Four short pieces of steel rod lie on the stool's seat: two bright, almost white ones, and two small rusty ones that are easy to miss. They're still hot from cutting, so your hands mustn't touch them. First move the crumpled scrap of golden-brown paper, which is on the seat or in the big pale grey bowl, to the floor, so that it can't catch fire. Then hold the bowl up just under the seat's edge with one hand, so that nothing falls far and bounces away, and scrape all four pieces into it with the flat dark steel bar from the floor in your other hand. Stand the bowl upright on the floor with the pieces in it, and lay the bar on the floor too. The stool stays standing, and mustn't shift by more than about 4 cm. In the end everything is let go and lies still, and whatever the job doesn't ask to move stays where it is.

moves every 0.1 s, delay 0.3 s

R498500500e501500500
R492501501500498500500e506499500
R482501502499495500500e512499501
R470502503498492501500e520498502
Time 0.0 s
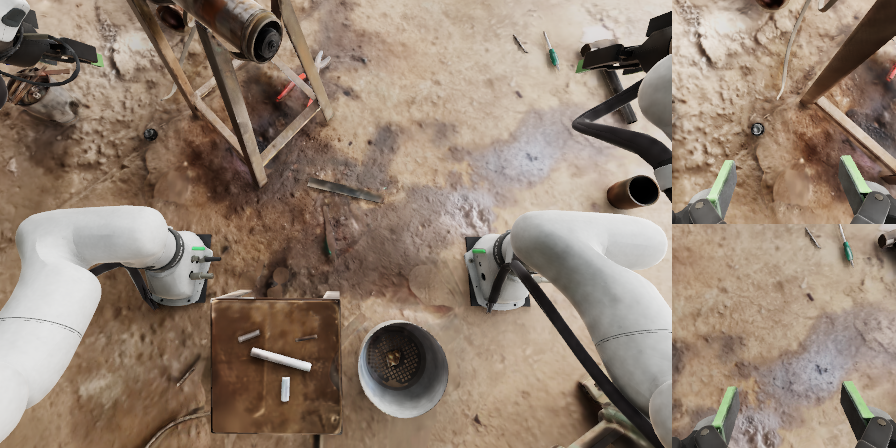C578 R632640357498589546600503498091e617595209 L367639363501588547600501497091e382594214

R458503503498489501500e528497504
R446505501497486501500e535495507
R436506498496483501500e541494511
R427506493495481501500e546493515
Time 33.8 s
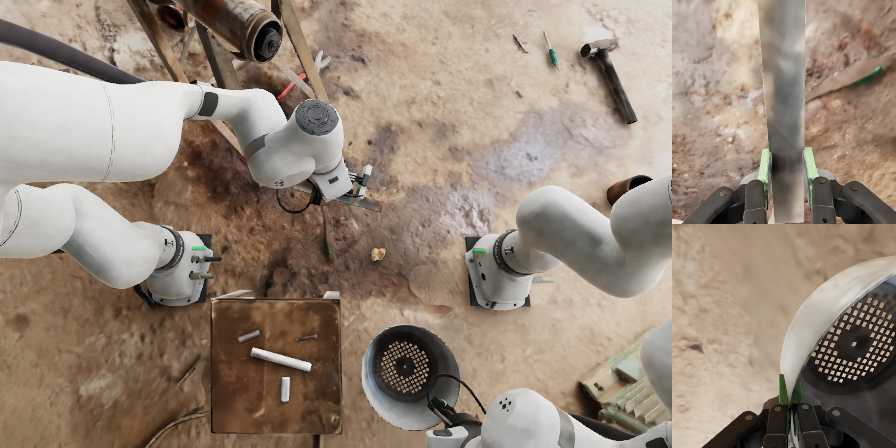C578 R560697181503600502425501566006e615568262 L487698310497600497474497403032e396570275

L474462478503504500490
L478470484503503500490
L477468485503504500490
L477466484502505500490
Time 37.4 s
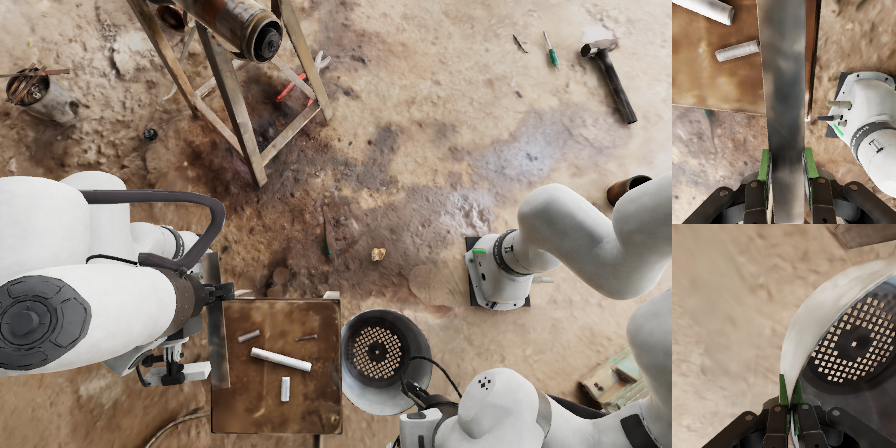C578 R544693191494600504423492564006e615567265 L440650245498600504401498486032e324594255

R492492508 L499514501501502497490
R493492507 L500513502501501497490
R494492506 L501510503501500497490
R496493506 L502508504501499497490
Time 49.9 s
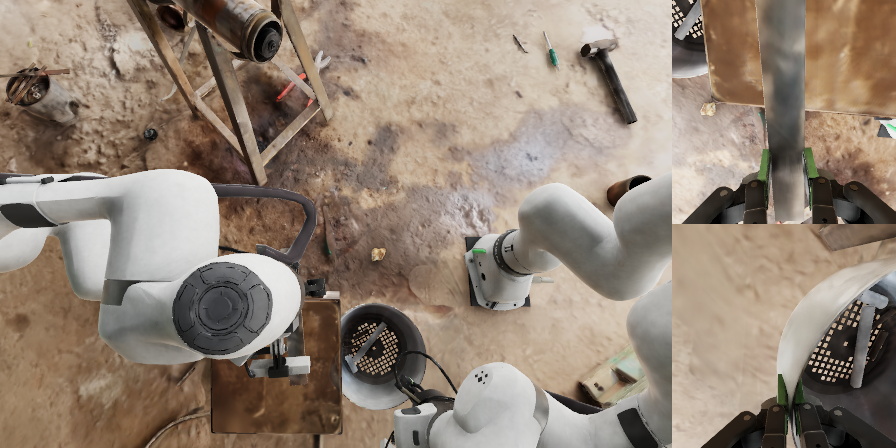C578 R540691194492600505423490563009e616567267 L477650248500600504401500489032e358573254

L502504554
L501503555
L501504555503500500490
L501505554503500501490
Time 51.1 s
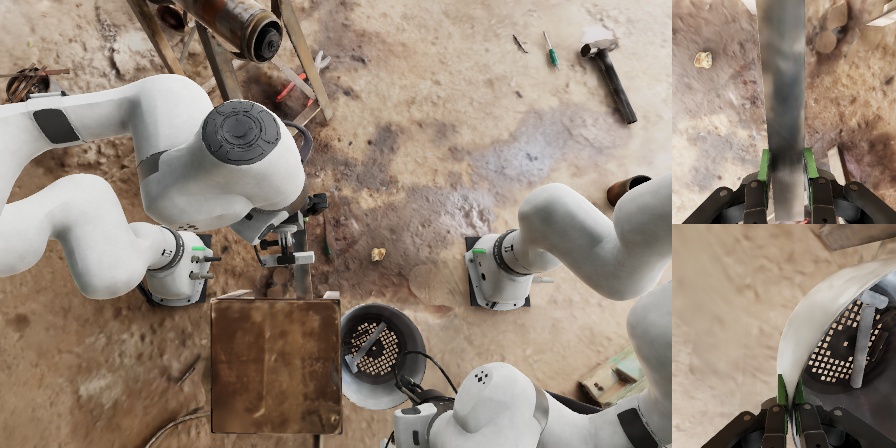C578 R540691194492600505423490563009e616567267 L478658287502600501401502488032e362572257

R507503498 L499548520503501503490
R515507496502500501492 L499549516503501502490
R522511493 L499549513503500502490
R526514490503500503492 L499550511503500502490
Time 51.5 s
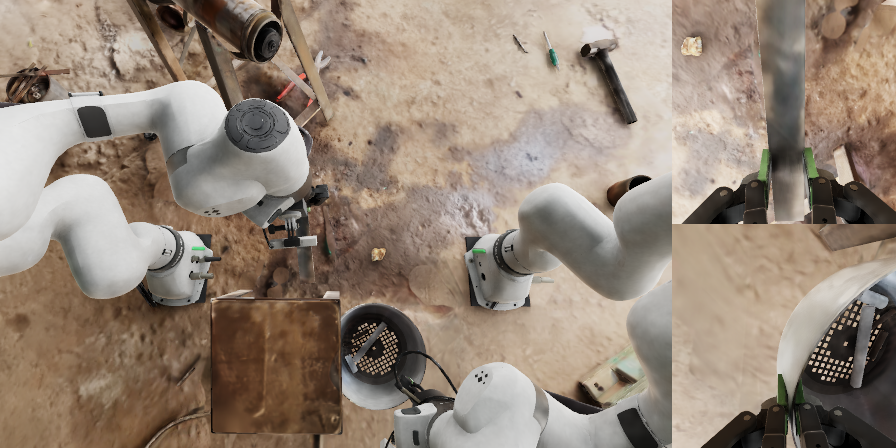C578 R540691194492600505423490563009e616567266 L478669293502600500401502487032e367570259

R527517488503501504492 L499550509503501502490
R525519486502501505492 L499550507503501502490
R522522485502501505492 L499551505502501503490
R519525484502501505492 L499551503502500503490
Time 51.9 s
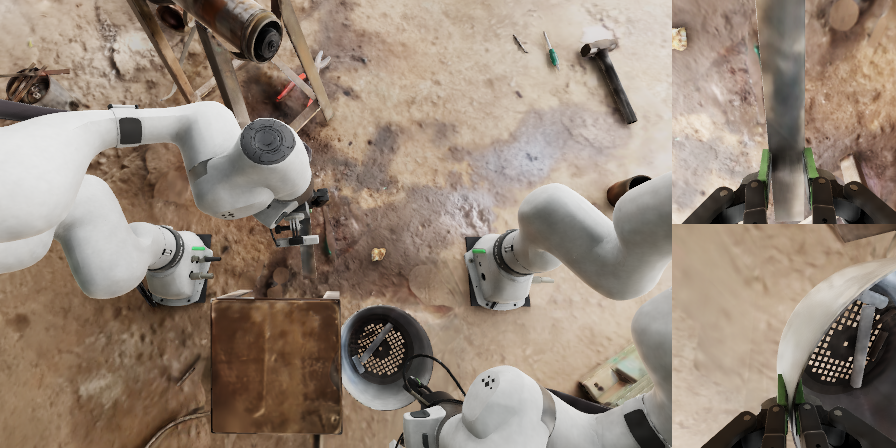C578 R547694193492599508423488562009e617567266 L477686296502600501401502487032e374569263

R516527484502501505492 L500551502502500503490
R515529484502501504492 L501552501502500502490
R513531485 L501552499502499502490
R512532486 L501552498
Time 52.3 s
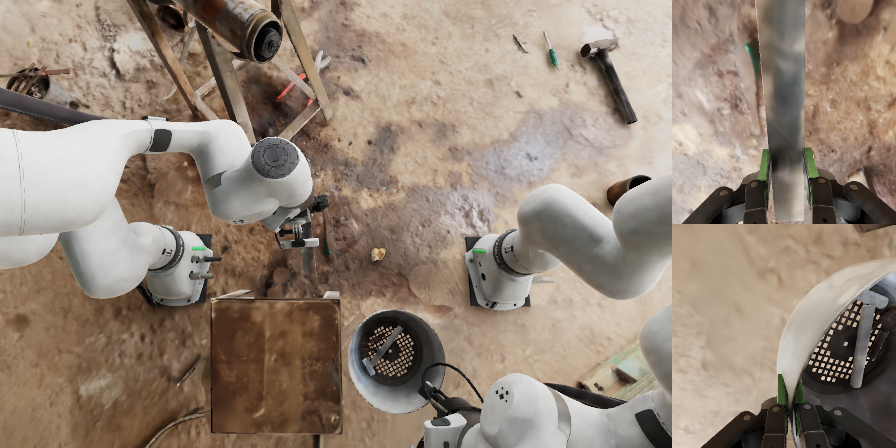C578 R554699190487599511423483562009e616567263 L477700296501600501401502488032e383568267

R509525489 L501538497
R506521491 L502535497
R504517493 L502532497
R502514494 L502530497
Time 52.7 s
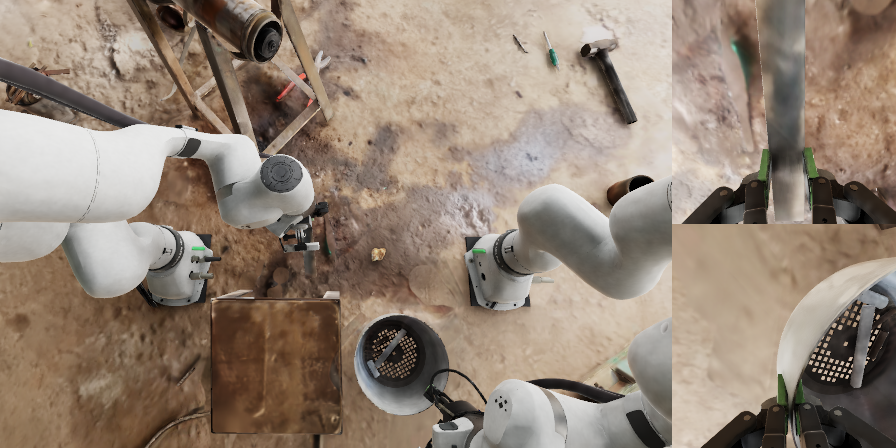C578 R557706187486598513424481562009e613568259 L476714296501600502401501488032e393569273

R502514495 L502528496
R502515495 L502525496
R502514496 L502521497
R502513496 L503516498
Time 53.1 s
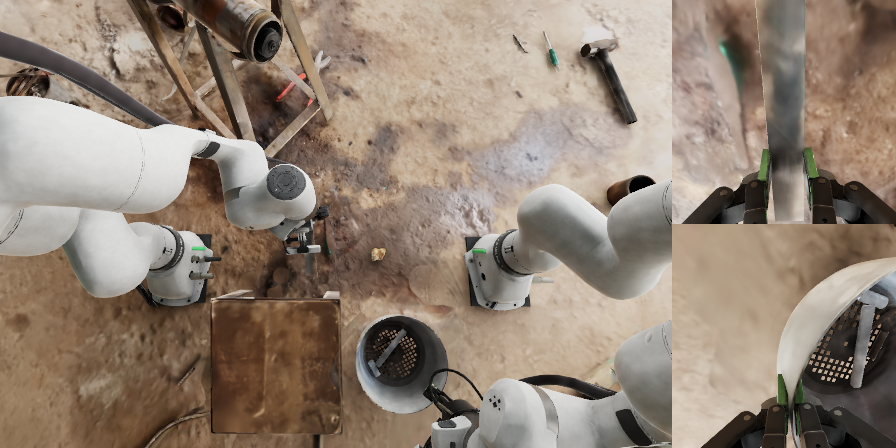C578 R557709186486598513424481562009e610569256 L476722296501600502401501488032e401571278

R501512496 L504513499
R501511497 L504512500
R501511497 L505512500
R500511497 L505513500
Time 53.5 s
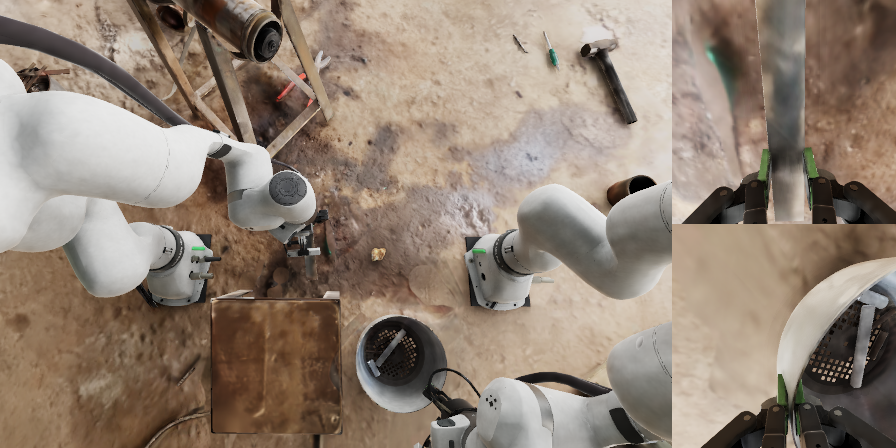C578 R558711186486598513424481562009e609569255 L475726295500600502401500488032e405572282

R500510497 L505512499
R500509497 L505509499
R500508497 L505506498
R500507497 L505504498
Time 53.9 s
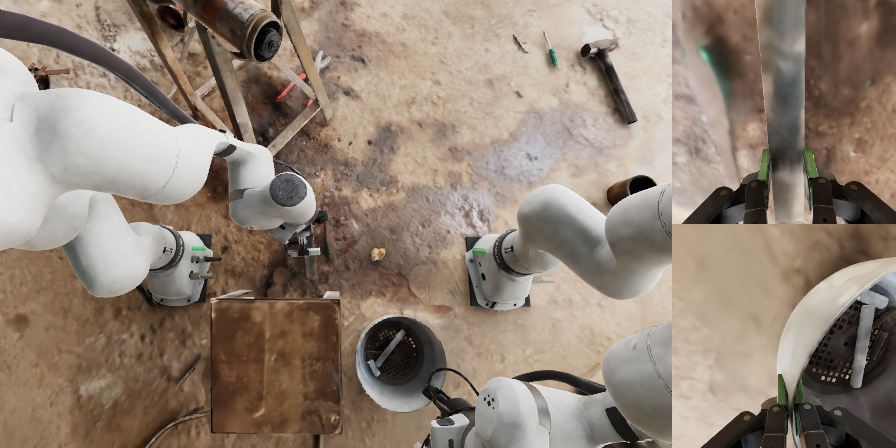C578 R558713186485598513424481561009e608569254 L475729296500600502401501488032e408573284

R500506498 L505503498
R500506498 L505503498
R500506498 L504504498
R500505499499500500532 L503503498500499501523
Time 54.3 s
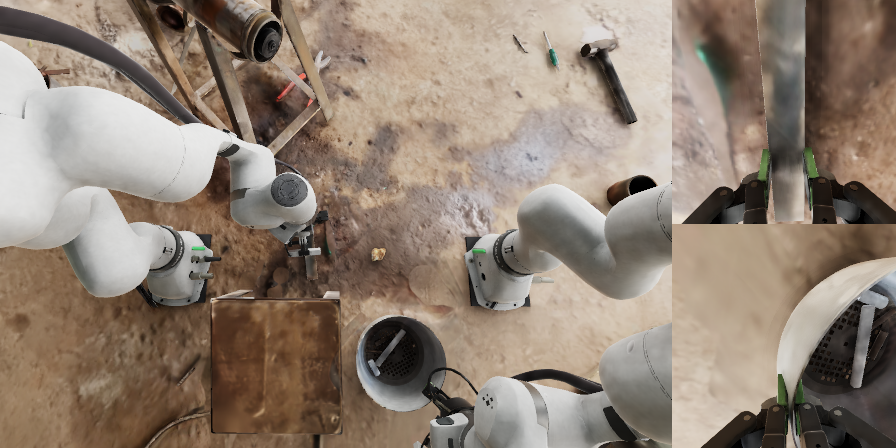C578 R558714186485598513424481562009e607570253 L475730296500600502401500488032e409574285

R500503499500500500532 L501502499500500501523
R501502499500500500532 L500501499500500500523
R504504502500501499522 L498500499500500501515
R506506504501501498512 L497501499500500501505
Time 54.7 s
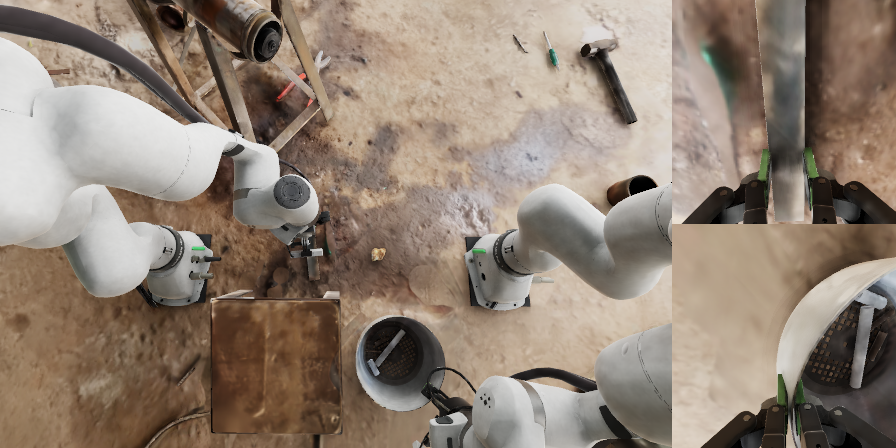C578 R557714185484598512424480562019e606570252 L477731296500600503401500487040e410574285

R506506505 L497501499
R506506505 L497501499
R505505504 L497501499
R504504502 L497500500
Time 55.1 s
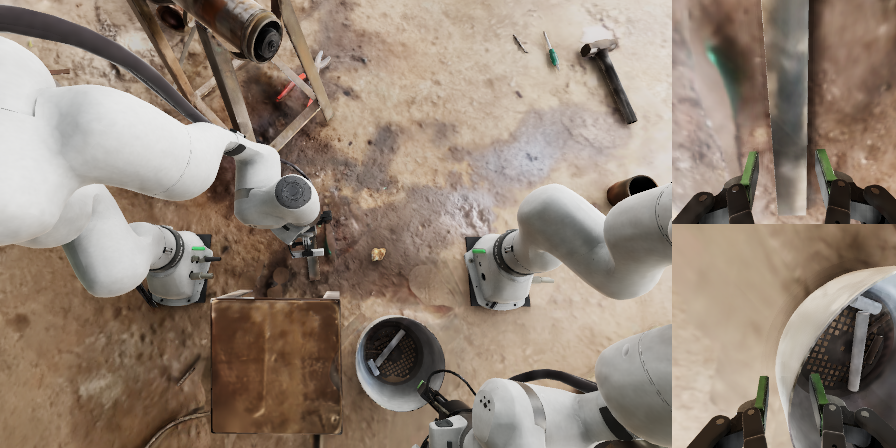C578 R556714184484598512424480562041e606570252 L477731296500600503401501487055e410574286

R503502500 L498500500
R502501499
hold
hold
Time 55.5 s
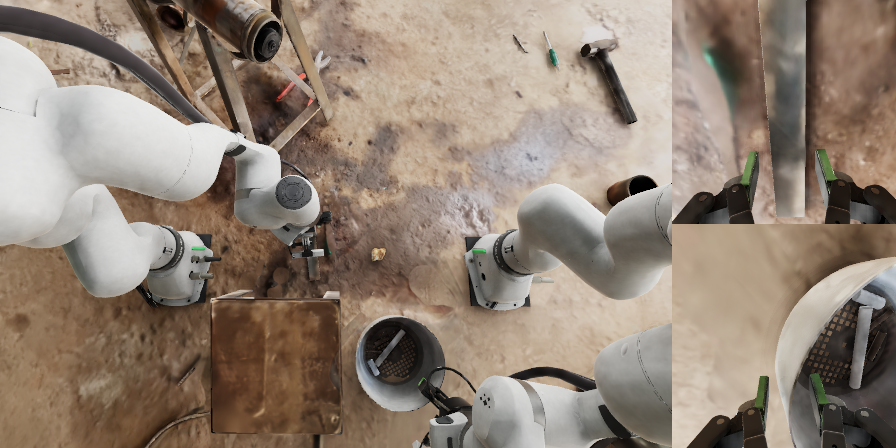C578 R558715186485598513424480562041e606570252 L477731295499600503401500487055e410575286

hold
hold
hold
hold
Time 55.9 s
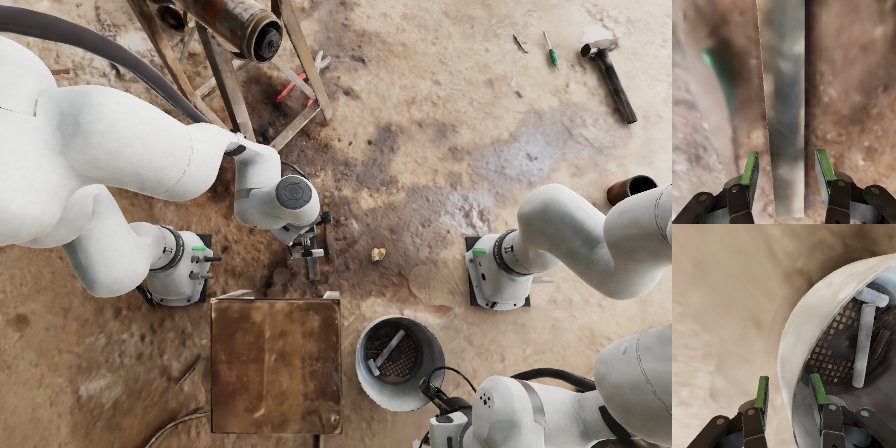C578 R558715186485598513425481563041e606570252 L477731295499600503401500487055e410574286

R500493498 L499492500
R501486497 L499485500
R504469495 L500467500
R505452495 L500451499
R507439496 L500438501
R509432496500498502500 L499432502
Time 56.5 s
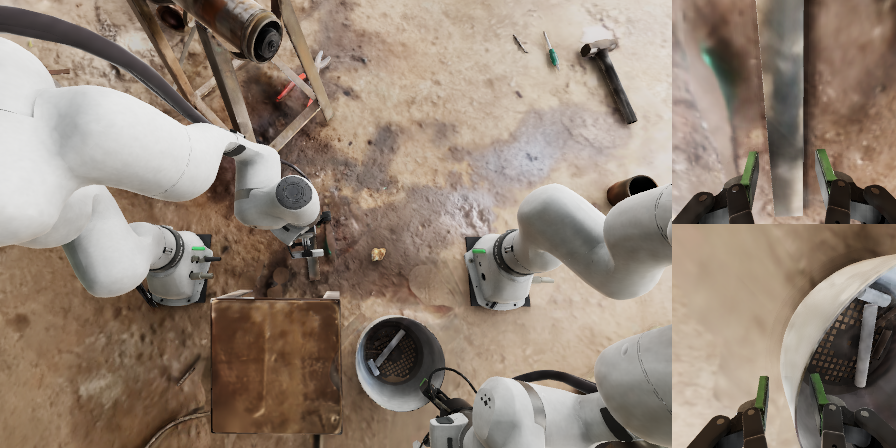C578 R559714184487598512425482564041e608570254 L477730295498600502401499486055e407573283

R509441499500498502500 L498441502
R508453501 L497452500
R506471503 L497471498
R503484504 L498485497498502499500
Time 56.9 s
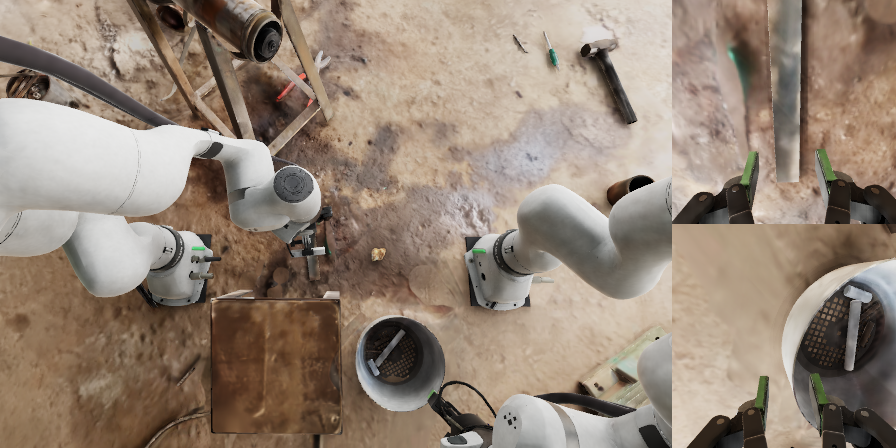C578 R560700182486598512425482564041e614568259 L477716295498600503401498485055e398570276

R502492504 L498495496498502499500
R502495503 L498499496498502499500
R502496503 L499499496498502499500
R502496503 L499499496498502499500
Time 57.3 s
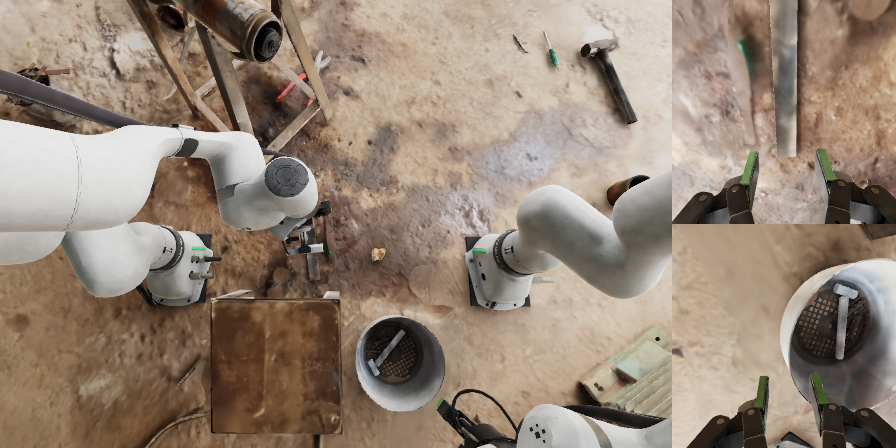C578 R561692181485598511425481564041e620567264 L477706296499600505401499485055e389568269

R501495502 L499499497
R501495501
R500496501
R499498501 L500499502
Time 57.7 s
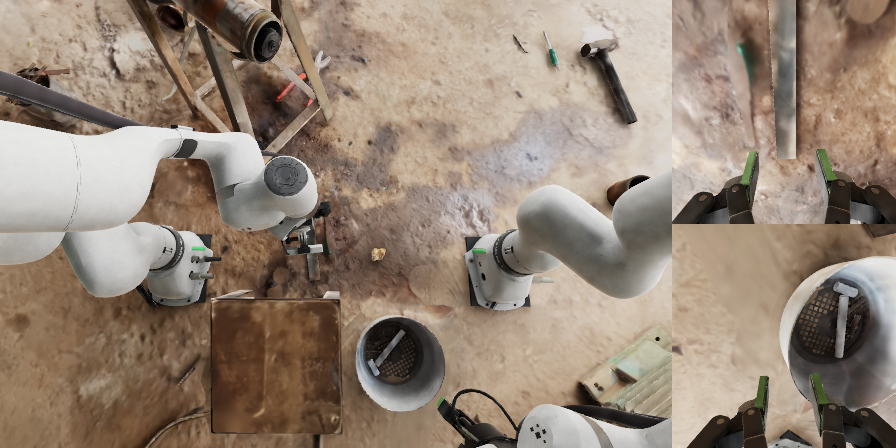C578 R561692182485598512425481563041e620567265 L477706295499600503401499486055e388568269

L500499502
L500500502
hold
hold
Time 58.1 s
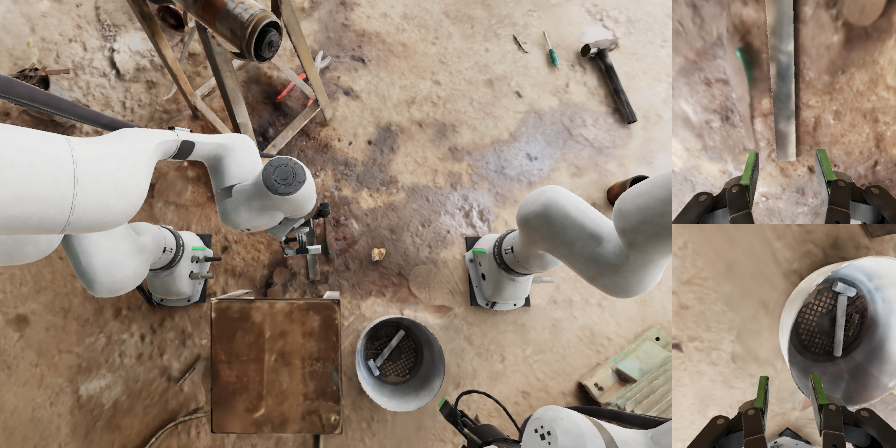C578 R562690182485598512424481562041e621567265 L477706294499600503401500487055e388568268

hold
hold
hold
hold
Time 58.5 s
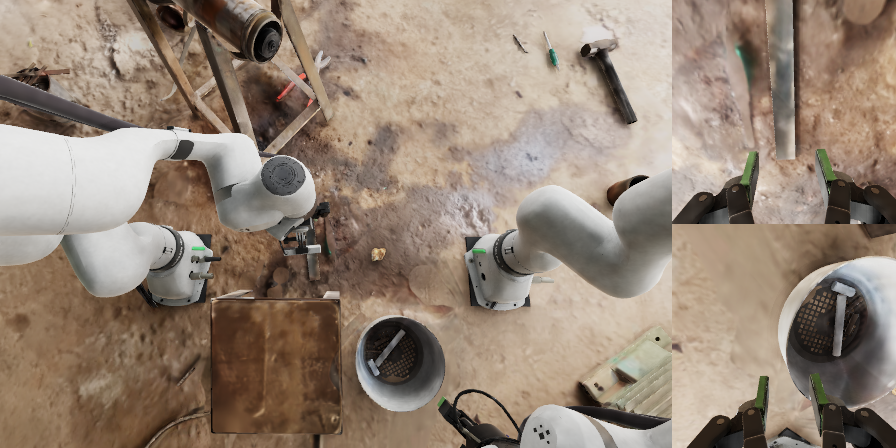C578 R561690182485598512424481563041e621567266 L476706295499600503401500487055e388568268

hold
hold
hold
hold
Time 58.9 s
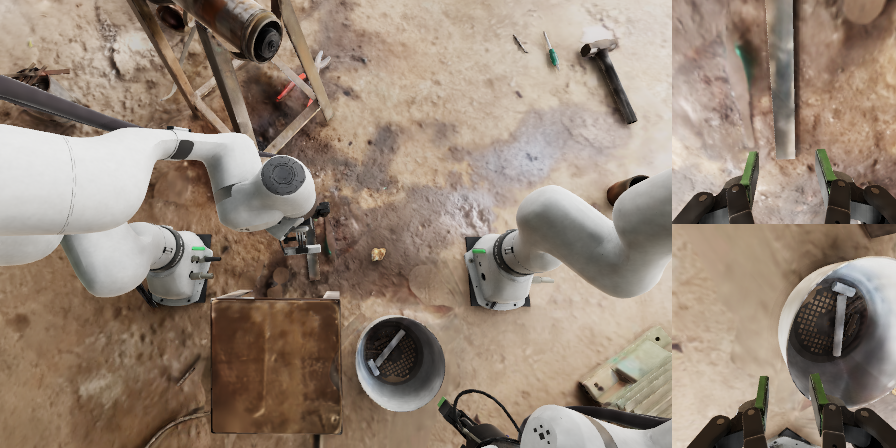C578 R561690182485598512424481563041e621567266 L476706295499600503401500487055e388568268

hold
hold
hold
hold
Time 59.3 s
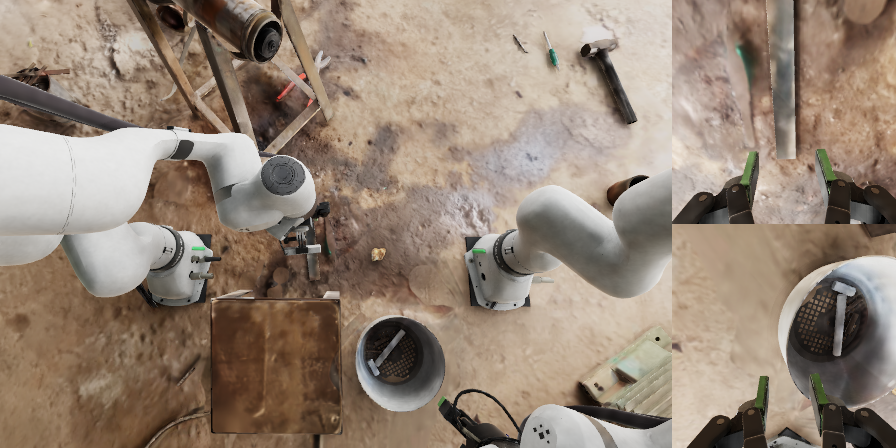C578 R561691183485598512424481563041e621567266 L477706295500600503401500487055e388568268

hold
hold
hold
hold
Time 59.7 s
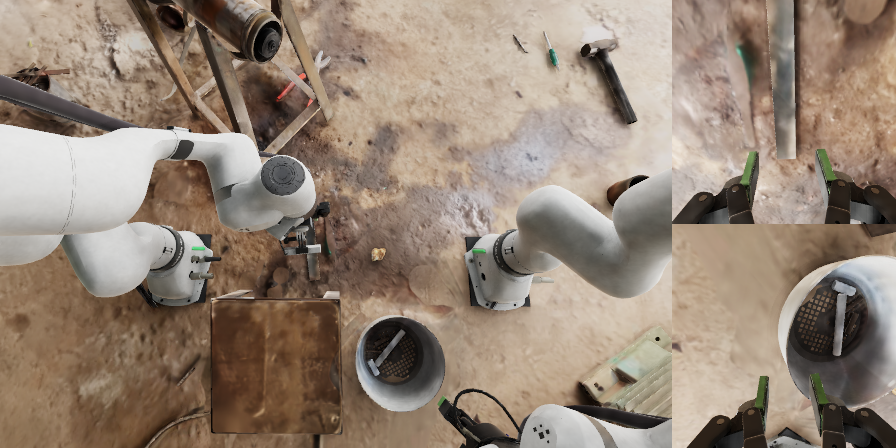C578 R561691183485598512424481563041e621567266 L477706295500600503401500487055e388568268

done
